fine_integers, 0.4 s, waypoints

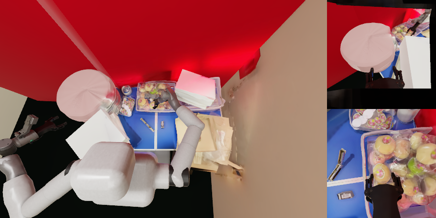R 501 -54 71, 5 46 -89, 100 -5 3, 67. L 264 542 334, 69 -39 -61, -49 -87 0, 72. Camera 116 -165 1126, 30 2 -95, 4 -100 -1
50057,-5441,7133,-20112,-19311,-5143,6730,26405,54225,33399,25472,-6676,12608,7240

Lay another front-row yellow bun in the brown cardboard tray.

50057,-4753,4139,-20064,-19064,-4659,6648,26405,54225,33399,25472,-6676,12608,7240
